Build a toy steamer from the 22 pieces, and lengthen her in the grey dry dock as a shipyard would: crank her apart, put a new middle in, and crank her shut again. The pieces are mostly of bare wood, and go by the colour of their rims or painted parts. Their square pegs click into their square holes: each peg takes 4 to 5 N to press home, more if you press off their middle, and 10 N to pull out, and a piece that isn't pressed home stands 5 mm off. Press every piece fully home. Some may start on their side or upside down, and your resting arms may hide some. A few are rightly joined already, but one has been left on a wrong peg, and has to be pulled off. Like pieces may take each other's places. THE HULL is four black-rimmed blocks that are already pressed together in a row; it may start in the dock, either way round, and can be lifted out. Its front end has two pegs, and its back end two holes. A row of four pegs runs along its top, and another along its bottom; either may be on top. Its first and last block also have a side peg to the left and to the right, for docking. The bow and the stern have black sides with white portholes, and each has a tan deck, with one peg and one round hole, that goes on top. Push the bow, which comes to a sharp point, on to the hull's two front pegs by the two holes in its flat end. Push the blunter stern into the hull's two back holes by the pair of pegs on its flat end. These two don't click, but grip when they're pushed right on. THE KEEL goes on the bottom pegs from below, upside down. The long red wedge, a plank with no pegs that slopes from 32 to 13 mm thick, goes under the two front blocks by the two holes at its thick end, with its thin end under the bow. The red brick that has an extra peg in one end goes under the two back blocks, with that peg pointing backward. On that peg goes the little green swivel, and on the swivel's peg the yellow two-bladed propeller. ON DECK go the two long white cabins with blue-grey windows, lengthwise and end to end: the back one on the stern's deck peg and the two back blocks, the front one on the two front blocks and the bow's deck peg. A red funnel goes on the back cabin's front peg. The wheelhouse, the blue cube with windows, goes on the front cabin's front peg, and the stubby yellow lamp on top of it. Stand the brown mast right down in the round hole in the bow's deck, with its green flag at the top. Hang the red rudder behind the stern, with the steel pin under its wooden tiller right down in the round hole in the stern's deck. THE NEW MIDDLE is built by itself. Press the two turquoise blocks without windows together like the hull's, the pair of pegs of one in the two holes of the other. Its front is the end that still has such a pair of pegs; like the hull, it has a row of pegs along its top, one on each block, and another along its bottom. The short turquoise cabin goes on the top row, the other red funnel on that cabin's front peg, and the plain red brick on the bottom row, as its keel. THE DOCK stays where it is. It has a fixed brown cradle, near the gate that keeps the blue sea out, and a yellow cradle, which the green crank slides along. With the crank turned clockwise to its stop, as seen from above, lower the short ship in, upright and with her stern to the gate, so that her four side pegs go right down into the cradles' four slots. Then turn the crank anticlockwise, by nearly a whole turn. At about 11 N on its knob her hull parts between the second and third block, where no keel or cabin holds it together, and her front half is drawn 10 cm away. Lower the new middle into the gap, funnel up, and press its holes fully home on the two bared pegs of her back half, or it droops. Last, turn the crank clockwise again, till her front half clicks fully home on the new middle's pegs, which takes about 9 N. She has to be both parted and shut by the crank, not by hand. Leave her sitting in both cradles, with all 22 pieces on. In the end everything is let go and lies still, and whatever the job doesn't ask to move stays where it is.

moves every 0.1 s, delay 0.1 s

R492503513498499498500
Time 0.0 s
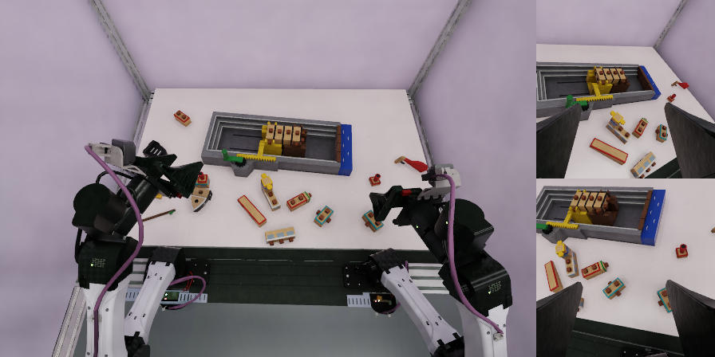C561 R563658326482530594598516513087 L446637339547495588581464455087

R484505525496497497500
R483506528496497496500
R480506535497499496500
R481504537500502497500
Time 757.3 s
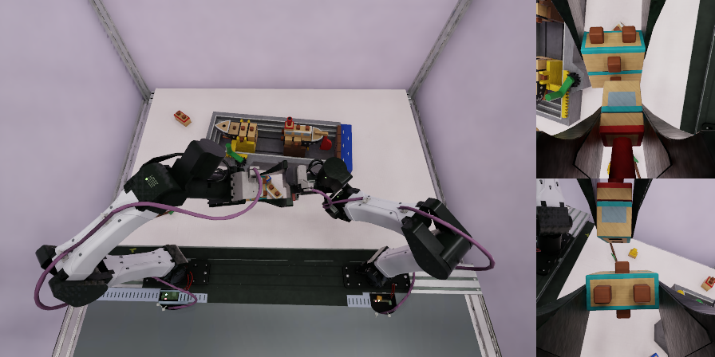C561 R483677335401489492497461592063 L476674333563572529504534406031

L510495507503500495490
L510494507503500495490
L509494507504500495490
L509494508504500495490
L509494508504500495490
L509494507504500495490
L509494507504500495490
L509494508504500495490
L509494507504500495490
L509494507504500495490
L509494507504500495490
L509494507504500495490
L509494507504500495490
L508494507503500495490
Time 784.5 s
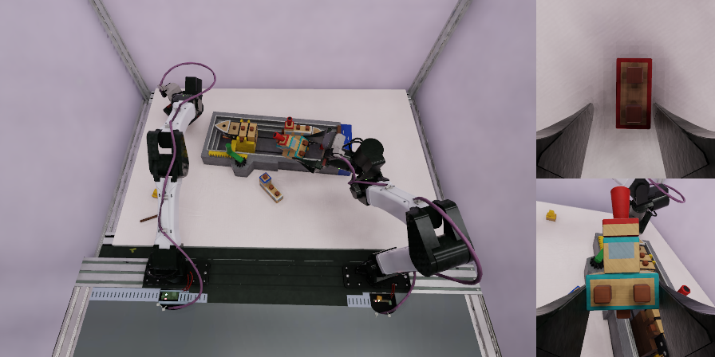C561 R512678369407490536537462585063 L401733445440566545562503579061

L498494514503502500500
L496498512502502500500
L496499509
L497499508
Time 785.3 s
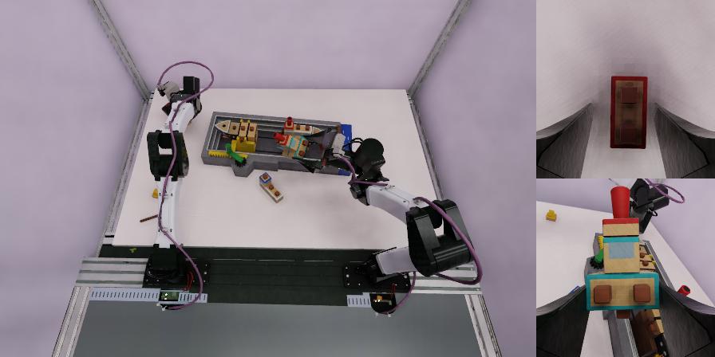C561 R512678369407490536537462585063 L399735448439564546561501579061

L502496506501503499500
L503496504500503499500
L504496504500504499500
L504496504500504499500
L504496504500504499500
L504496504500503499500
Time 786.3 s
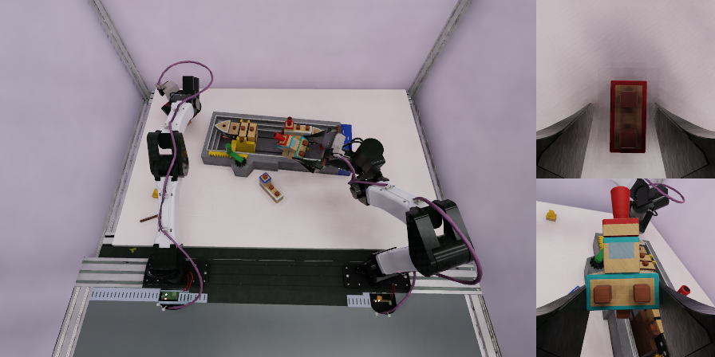C561 R512678369407490536537462585063 L398734449439564547562501579061

L504496504501503499500
L504496504501503499500
L504497503
L504497503
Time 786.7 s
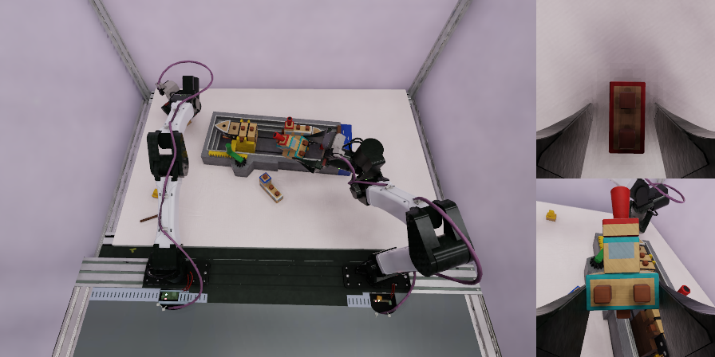C561 R512678369407490536537462585063 L398734449439564547562501578061

L504497502
L504498502
L504498502
L504498502
L504498502
L504498502
L504498502
L504498502
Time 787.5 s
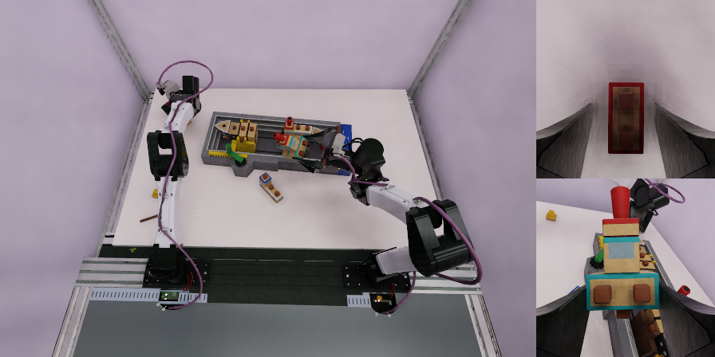C561 R512678369407490536537462585063 L398734449439564548563501578061

L504498502
L504498502
L504498502
L503498502
L503497501
L502497501
L501497501
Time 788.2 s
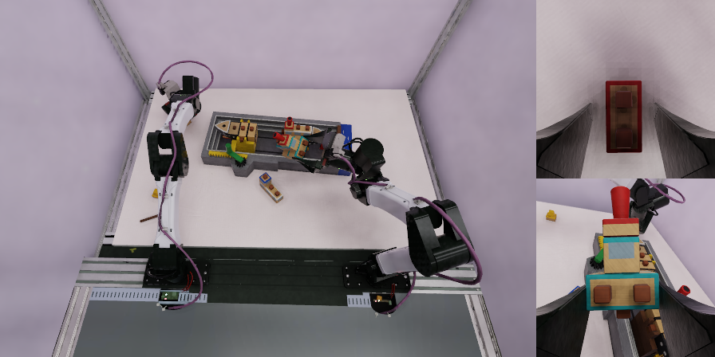C561 R512678369407490536537462585063 L399734449441565548564501577061

L501497501
L501497501
L501496501
L500496501
L500496501
L500496501
L500496501
L500497501
L500496501
L500496501
L500496501
L500496501
L500496501
L500497501
L500497501
L500496501
L500497501
L500497501
L500497501
L500496501
L500497501
L501497501
L500496501
L500497501
L500496501
L500496501
L500496501
L500497501
L500496501
L500497501
L500497501
L500497501
L500497501
L500497501
L500497501
L500497501
L500497501
L500497501
L500497501
L500497501
L500497500
L500498500
hold
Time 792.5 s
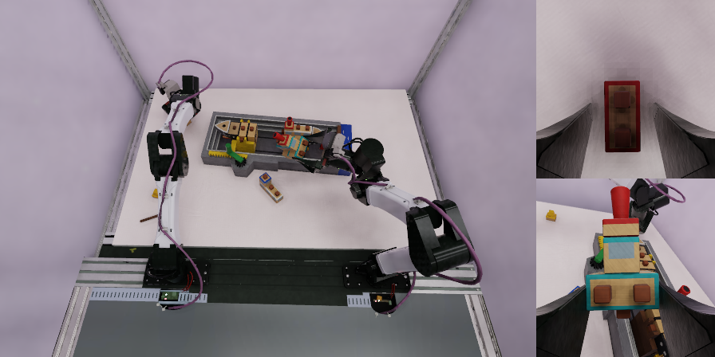C561 R512678369407490536537462585063 L399734450441564549564500577061

hold
L500499500500499500460
L500499500500499500460
L500499499500499500460
L500503497499499500470
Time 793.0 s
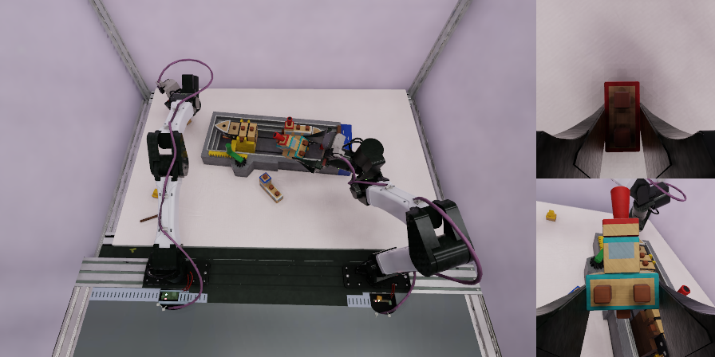C561 R512678369407490536537462585063 L399732451441564550564499577031

L500505496498500500470
L500505496498500500470
L500505496
L500505496
L500505496
L500505496
L500505496
L500504497
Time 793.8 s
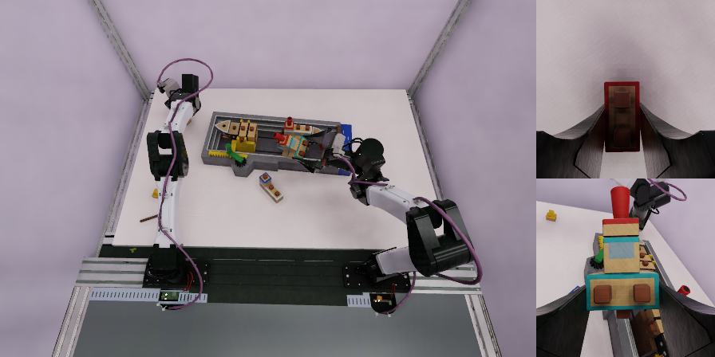C561 R512678369407490536537462585063 L399733450441564549564500577031

L500503498
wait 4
L500494499
L500488499
L500476500
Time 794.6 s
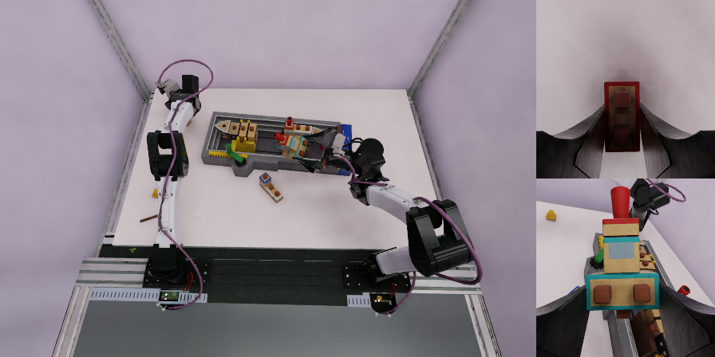C561 R512678369407490536537462585063 L399734450441565548564501577031

L500464501
L500462503
L500471500
R500501499495502501490 L499491496
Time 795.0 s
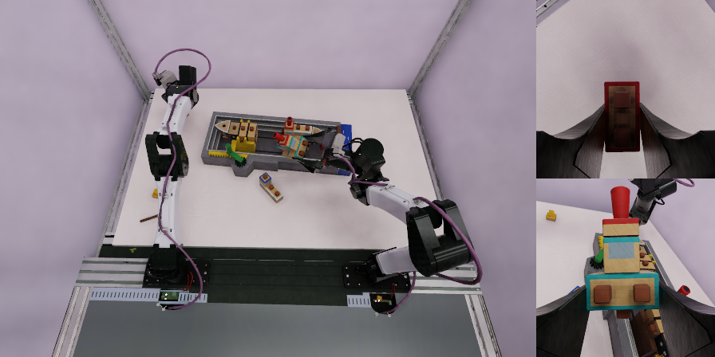C561 R512678369407490536537462585063 L399720451441562551564497577031

R501503499490505501490 L499506495496500500490
R501504498483508502490 L499514496496500500490
R502506496476510502490 L499515497496500500490
R501510495472511502490 L499514498497500500490
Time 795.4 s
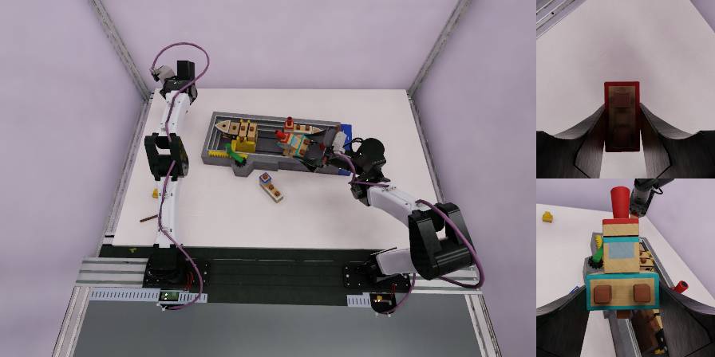C561 R513676370410491542543469585063 L399718450441563550564498577031

R501514496469511502490 L499511499
R501517497468512502490 L499511499
R501515498467513502490 L499511500
R501511498468513502490 L499511500
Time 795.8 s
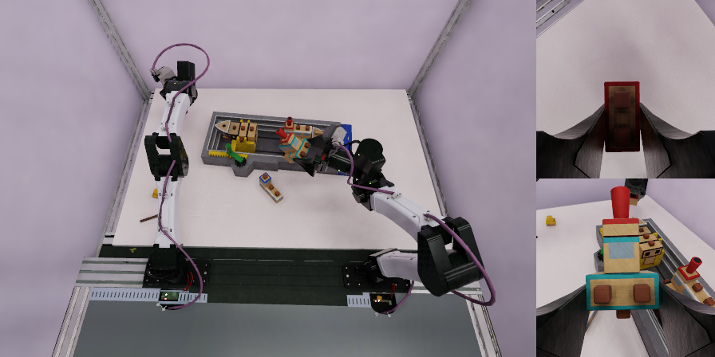C561 R513680369415502553552492585063 L399719450441563550564499577031

R501505498470513503490 L499510500
R502504497471513503490 L499510500
R501505496471512503490 L499510500
R501506494470512503490 L499510500
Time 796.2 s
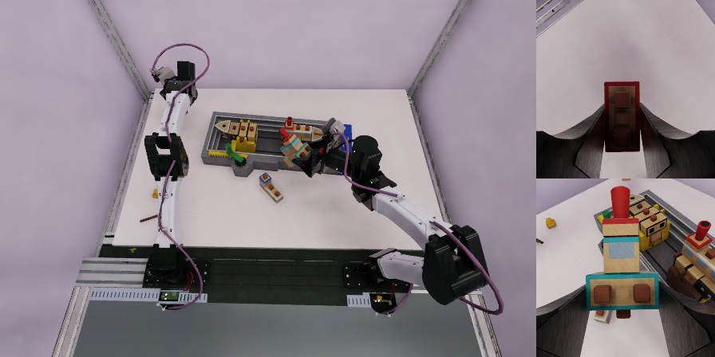C561 R514682369422516561563515576063 L399719450441563550564499577031

R501505494471512503490 L499510500
R501504493471512504490 L499510500
R500503492471512504490 L499510500
R500503492471512504490 L499510500
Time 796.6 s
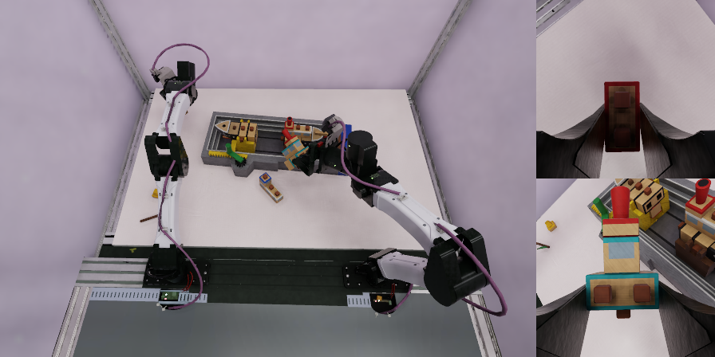C561 R515685369430531564571534562063 L399719450441563550564499577031

R500503491472512504490 L499510500
R500505491471511503490 L499510500
R499509491470511503490 L499510500
R499511491469511503490 L499510500
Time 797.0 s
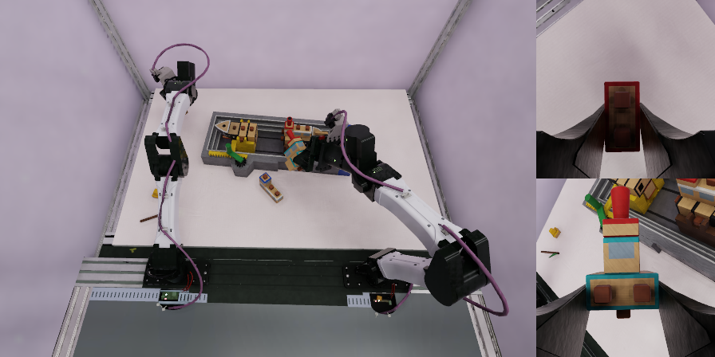C561 R516684369436543564576549543063 L399719450441563550564499577031

R498512490469511503490 L499510500
R499511489469511503490 L499510500
R499509489470511503490 L499510500
R499509489470511503490 L499510500
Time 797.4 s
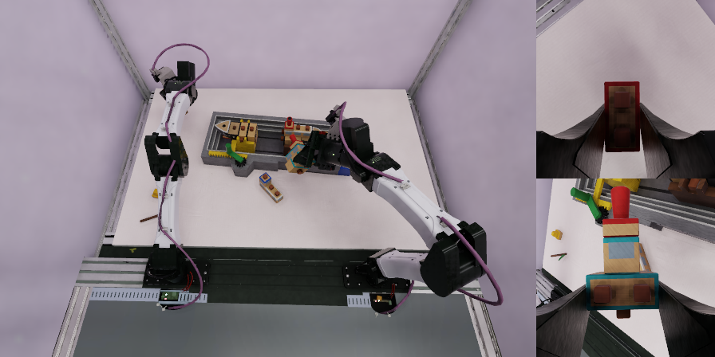C561 R517687368442558558578559520063 L399719450441563550564499577031

R500509488470512503490 L499510500
R500509488469512503490 L499509500
R500509487469512503490 L499506500
R501509488469512503490 L499503500
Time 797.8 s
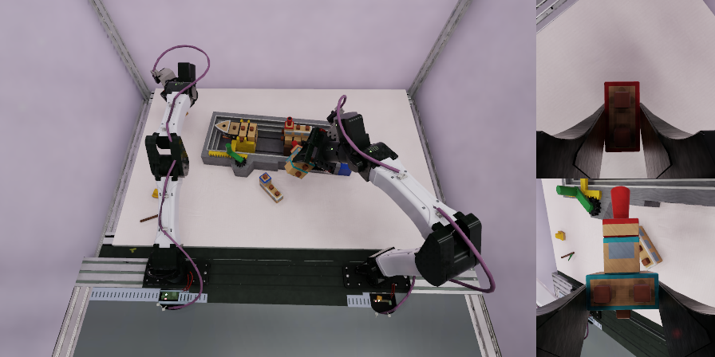C561 R517690367447570548578563496063 L399722450441564549564500577031

R502509487469512503490
R501508486468512503490 L500498501
R500507484468511504490 L500496502
R499506483468511505490 L500495502
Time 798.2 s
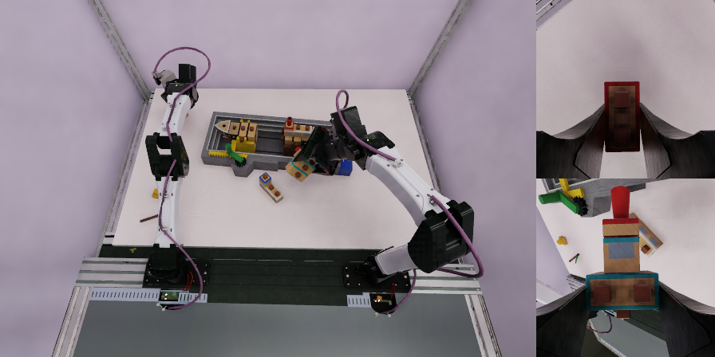C561 R519693367452579537575559471063 L399723450441565548564501577031

R500506482467511505490 L500495502
R500506481467511505490 L500495502
R499505481466511505490 L500495502
R498504480466511505490 L500495502
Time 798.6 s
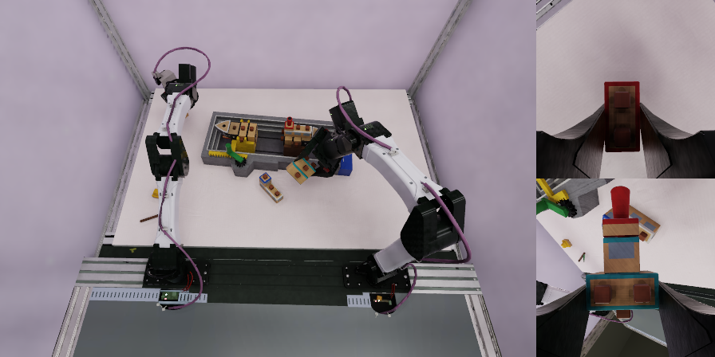C561 R520695366453585523569552449063 L399723450441565548564501577031

R498503480466512505490 L499495502
R498502479467512505490 L500495502
R498502479467512506490 L500495502
R498500479469510506490 L500495502
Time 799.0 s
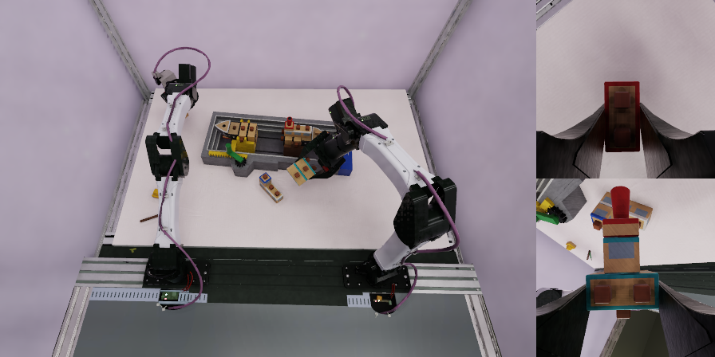C561 R521698364453588508560539430063 L399723450441565548564501577031

R498499480470509505490 L500495502
R497497481475507505490 L500495502
R496496482479505505490 L500495502
R496495483484503504490 L499495502
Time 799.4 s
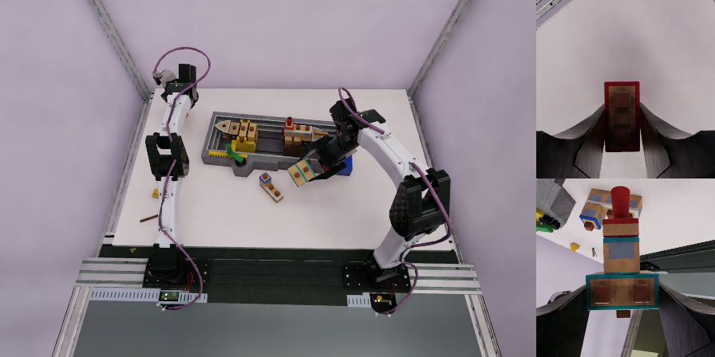C561 R521700362451587497554528420063 L399723450441565548564501577031

R496494485486502504490 L500495502
R496495486488501503490 L500495502
R496495487489501503490 L500495502
R497495487489501503490 L499495502
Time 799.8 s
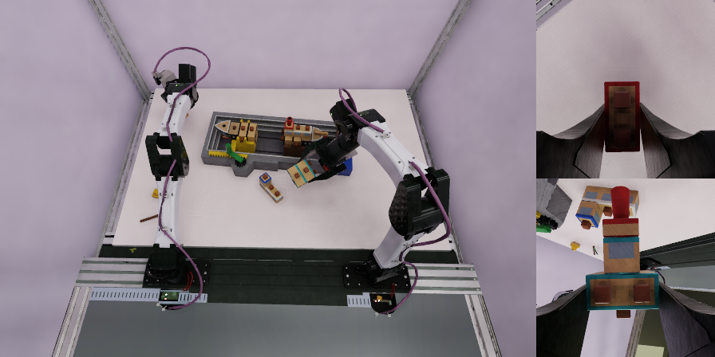C561 R521700362451587496553526419063 L399723450441565548564501577031

R497495487489501503490 L500495502
R497495487490501503490 L500495502
R496495487490501503490 L500495502
R496495488490501503490 L501494501
R497495488490500503490 L503493499501502500490
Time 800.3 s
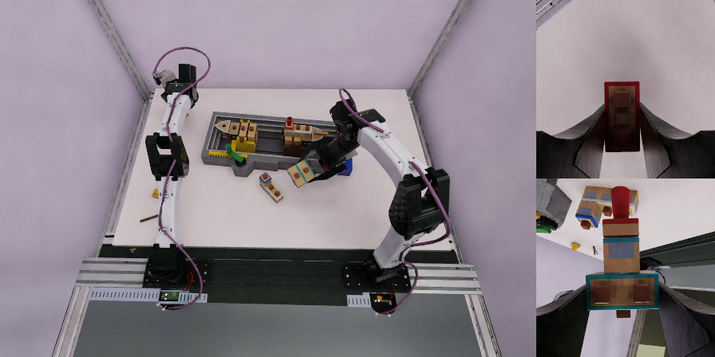C561 R521700362451587495552525418063 L399723450441565548564501577031

R497495488490500504490 L508489495502504501490
R496495487490500504490 L513484490502507501490
R496496487490500503490 L521465488505510501490
R496496487490500503490 L527440494512513501490
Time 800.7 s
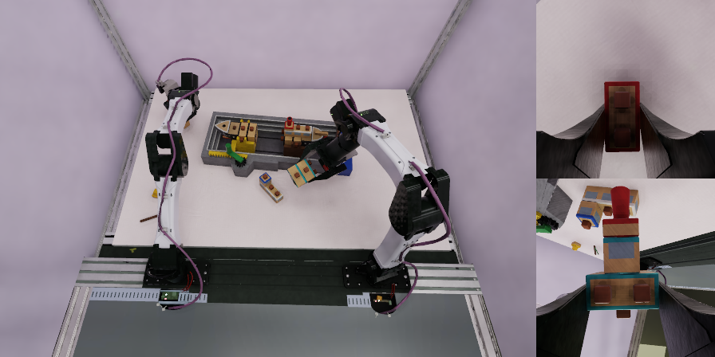C561 R521699362451587495552525418063 L399733443442569543566509575031

R496496487490500503490 L535427495516515501490
R496496487490500503490 L531436501515513501490
R496496487490500503490 L533444497513514501490
R496496487490500503490 L525459500510511501490
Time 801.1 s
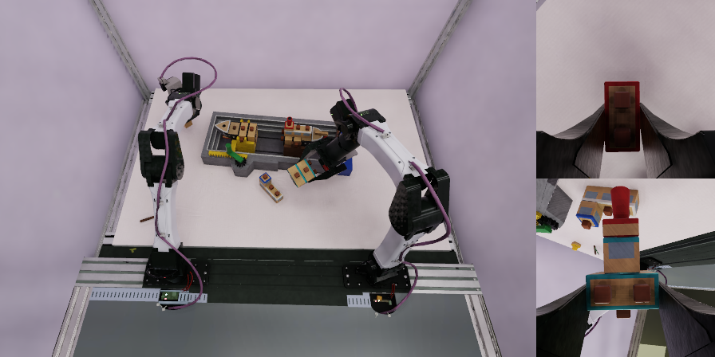C561 R521699362451587495552525418063 L408719440447564556574503567031

R497496488491500503490 L528465488506513501490
R498497490493500502490 L531458485507515501490
R499497493496500501490 L537451482508517501490
R500498495497500500490 L541444482510518501490
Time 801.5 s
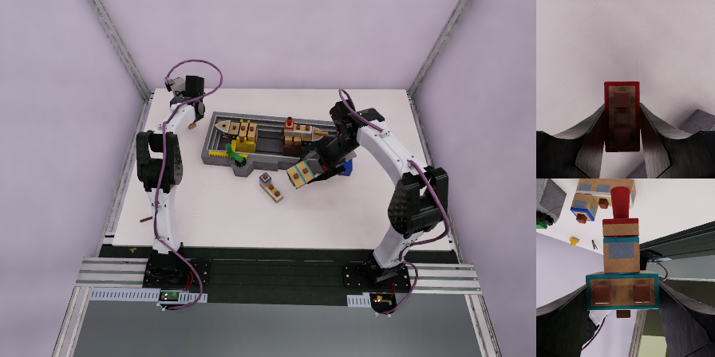C561 R520699360448585491551522417063 L414718433453566559581506558031

R500498496 L542443483512519501490
R500499496 L540449482510518501490
R500499496 L532459485508515501490
R500500496 L528463488508513500490
